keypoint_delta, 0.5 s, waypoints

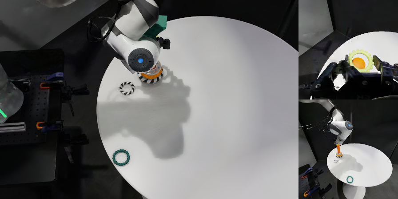R 5 994 848, 8 64 76, 99 0 -10, 65. Camera 1210, 0 86 51, 100 0 0

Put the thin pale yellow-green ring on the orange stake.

R498567499540500495460500503
